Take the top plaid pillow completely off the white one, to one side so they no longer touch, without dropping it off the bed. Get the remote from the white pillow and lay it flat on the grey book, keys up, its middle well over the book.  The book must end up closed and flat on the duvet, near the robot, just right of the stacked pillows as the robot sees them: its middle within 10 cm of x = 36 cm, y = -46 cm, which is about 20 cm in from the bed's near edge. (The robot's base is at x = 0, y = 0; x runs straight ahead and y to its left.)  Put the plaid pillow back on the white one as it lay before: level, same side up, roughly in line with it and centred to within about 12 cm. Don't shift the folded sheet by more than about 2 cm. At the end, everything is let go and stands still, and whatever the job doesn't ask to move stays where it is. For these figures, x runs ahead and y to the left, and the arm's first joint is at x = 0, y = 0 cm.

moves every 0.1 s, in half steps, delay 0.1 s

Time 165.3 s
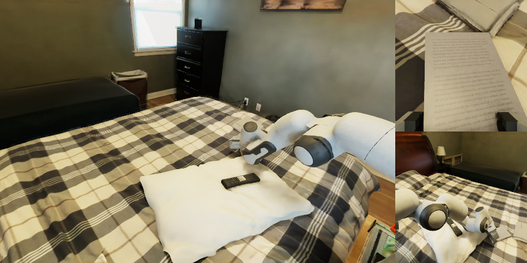C531 R590676496519584551598486487070e609577375

R526514489496506499500
R526514489496508499500
R528514488496508499500
R528514488494506500500
R527516486494506500500
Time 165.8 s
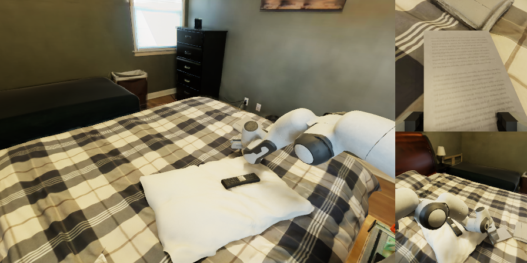C531 R592676495521585549598485483070e609576375

R528516488496506499500
R526516489496506499500
R528516488496506499500
R530514488496506499500
R530514488496508499500
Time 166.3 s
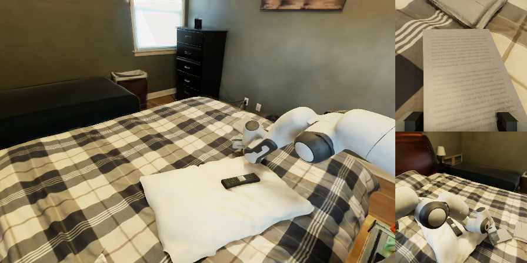C531 R594676494522586547597486481070e610574375

R528514490496508499500e514494506
R528512490496506499500e514494506
R528512490496506499500
R528512490496506499500
R500500500500500500500
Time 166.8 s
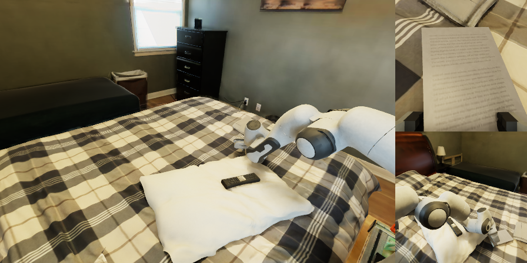C531 R597676494523586545596486478070e611573376

hold
R488504503
R488502503
R488502501e499508498
R494502500
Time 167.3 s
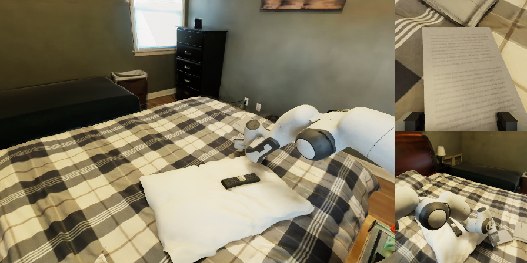C531 R597676494524586545596485478070e611573376

R494502500
R494502500
R499504498501502502500
R505504496498504501500
R510506497
R514506496498506501500
R519508495498506501500
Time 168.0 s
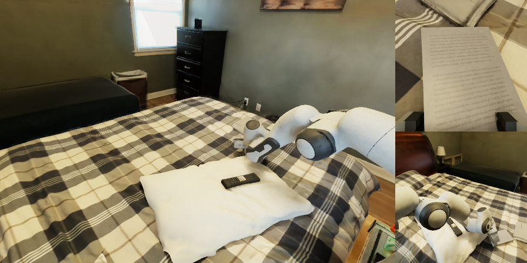C531 R597676494524586545596486476070e611573376

R523508494498506501500
R527508493498506499500
R529508492498506499500
R526508491499506498500
R526508489499508498500
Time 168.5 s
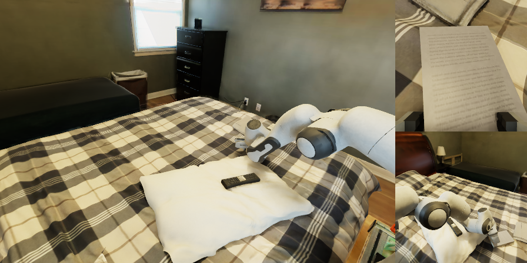C531 R600676494525586544595486473070e611572376

R525508487500508500500
R524508487498506501500
R524508487498506499500
R524508487498506499500
R524508487499506498500
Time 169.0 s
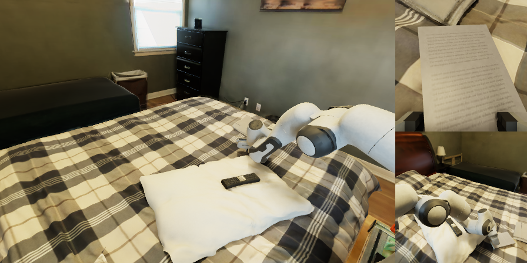C531 R603676492527586543594486468070e611570376

R525508485499506498500
R523508485499508498500
R523508485498508499500
R521508486498506501500
R523508485498506501500
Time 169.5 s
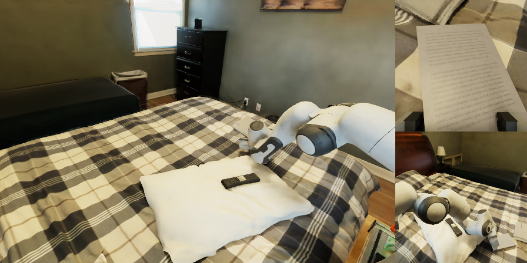C531 R606676491529586542592486464070e610568376

R523508485498506499500
R523508485498508499500
R523508485498508499500
R522508484498508499500
R522508484497506497500
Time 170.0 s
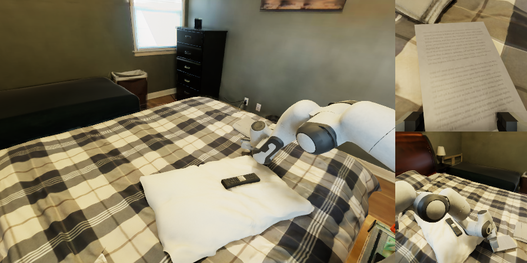C531 R609676489531586541591486460070e609566376

R522508484497506497500
R523508485497508497500
R523508485495508497500
R523508485495506497500
R523506485495506497500
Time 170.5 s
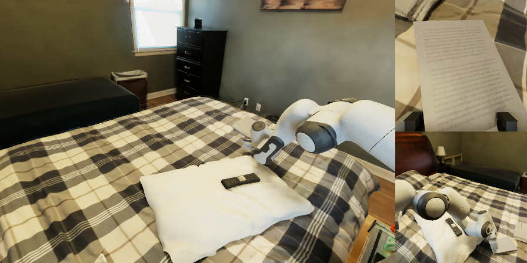C531 R611676487535586538589484457070e608565376

R518506489497504497500
R514506490
R509506494
R509506495
R507506496
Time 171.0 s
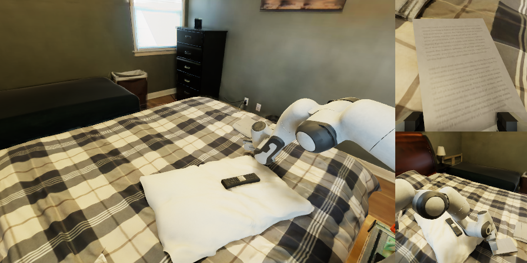C531 R613676486536586537588482455070e608564376

R507506496
R507506496
R507506496
R507504496
R507504496
R507506496
R507506496
R507504496
R512504492498504499500
R516506489498508499500
R521506486498508499500
R521506486498508499500
R523506485498508499500
R521504486498508499500
R523504485499506498500
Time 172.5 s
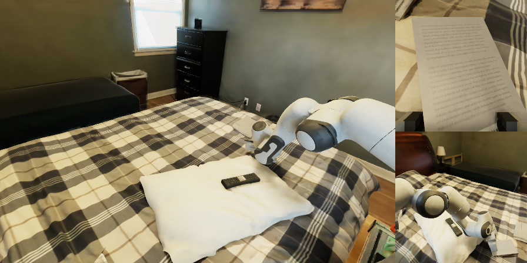C531 R616676484539586534585481451070e608563376

R523504485499506498500
R522504488499506498500
R520504488499508498500
R522504488500508500500
R521506486500506500500
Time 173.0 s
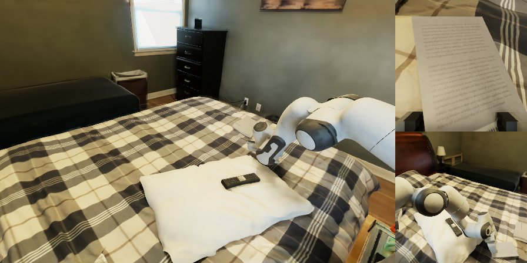C531 R619676482541585533582481447070e607562375

R521506486500506500500
R521506486500506500500
R521506486500508500500
R522506484501508502500
R521506484501506502500
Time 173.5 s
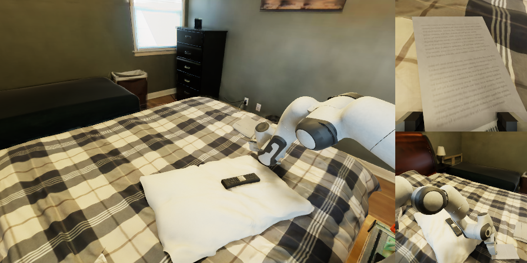C531 R621676481542585532580482443070e606561375

R521506484499506502500
R521508484498508501500
R521508484500508500500
R521508484500506500500
R522508482498506501500
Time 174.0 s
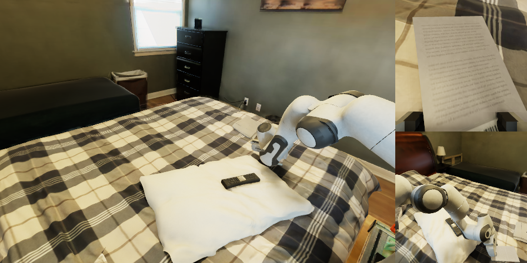C531 R624676479542585531578484439070e606560375

R522508482498508501500
R522508482498508501500
R521508484498506501500
R522508482498506501500
R517508485
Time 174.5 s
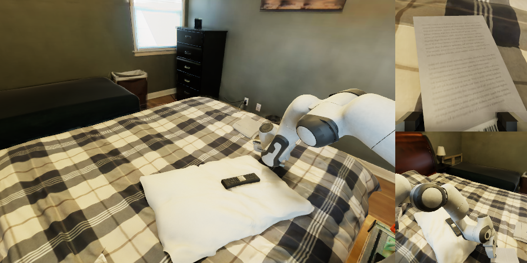C531 R626676477543586529575485436070e606558375

R513508488
R510508491
R510508491
R510508491
R510508491
R510508491
R510508491
R510508491
R510508491
R508508492
R508508492
R508508492
R507492494
R505478495
R500466500498496499500
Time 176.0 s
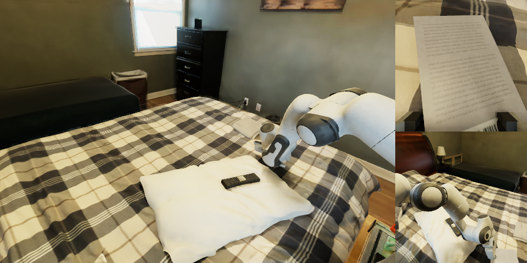C531 R628676476543586528574484435070e606557375

R492460508496488499500
R488472518486462495500
R490486524480440495500
R493494535476428496500
R494496539472420495500
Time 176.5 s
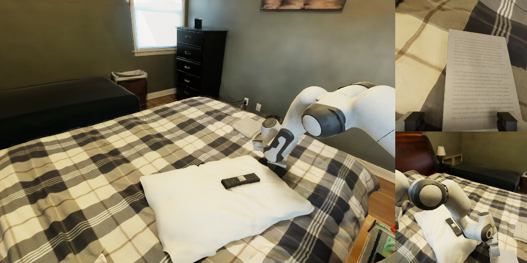C531 R625670479537588531590475465070e611552376

R486496539472418495500
R485494537472420495500
R487496535471420493500
R487498537471420493500
R488500539471420493500
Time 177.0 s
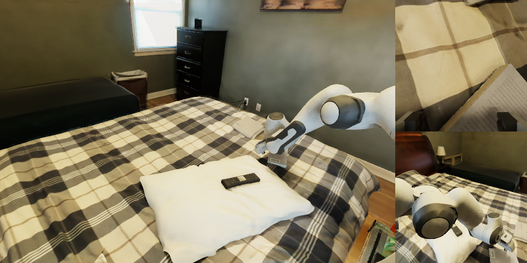C531 R622670487519594528584470545070e630556381

R486500539471418493500
R488508532476434496482
R492516525481448497482
R499532513491474498500
R504540505498494501507
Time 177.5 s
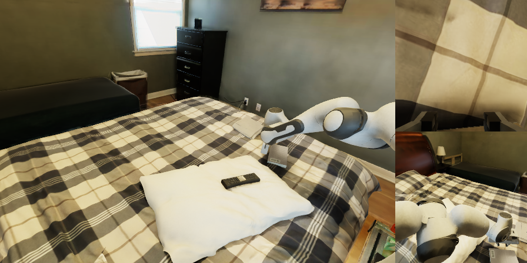C531 R620674493510598516543481588048e636571382

R502530501
R502516506
R498498507
R499496504
R499496502
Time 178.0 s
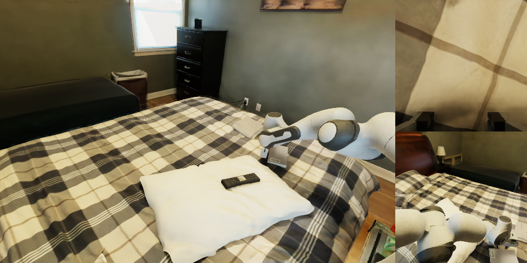C531 R620680494510598516542482589052e635580380

R501496502
R501496502
R501496502
R501496502
hold
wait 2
